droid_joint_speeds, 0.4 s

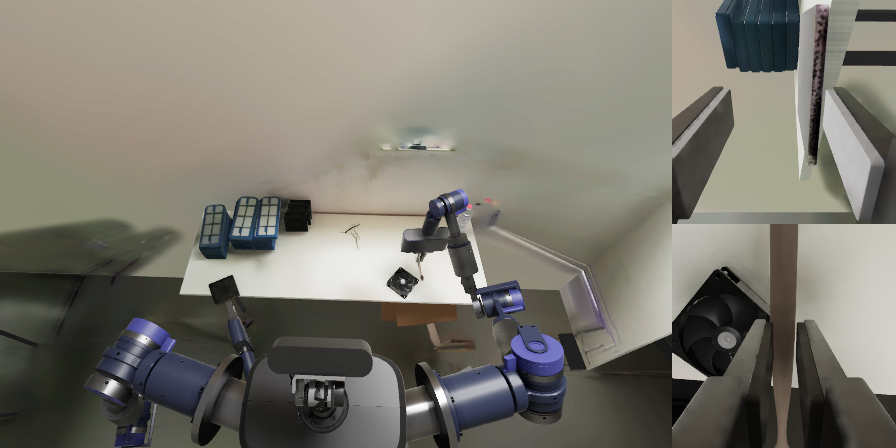R joints 142 -71 -100 -83 29 131 21, 507 -298 128, -1 -1 -100, 9 -100 0, 10. L joints 97 75 -24 -83 81 107 -26, 333 393 26, 89 45 -1, -1 0 -100, 40. Camera -150 -33 1322, 56 3 -83, 4 -100 -1

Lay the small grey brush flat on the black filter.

[0.00, 0.00, 0.00, 0.00, -0.01, 0.01, 0.01, 1.00, -0.02, 0.00, -0.01, 0.07, -0.03, -0.01, -0.05, 0.55]
